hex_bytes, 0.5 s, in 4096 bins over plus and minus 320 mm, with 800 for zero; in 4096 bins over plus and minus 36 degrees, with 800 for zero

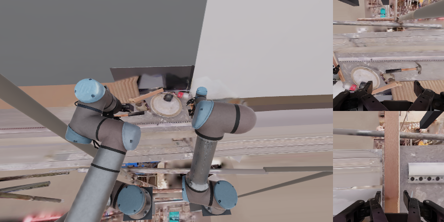R 250 945 694, 0 100 0, -100 0 -4, 51. L -239 546 438, -1 89 45, -100 0 -3, 88. Camera 967, 0 78 63, 100 0 0

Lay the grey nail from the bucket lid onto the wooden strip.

7B08B27547FF80897DD21800800800800800800000
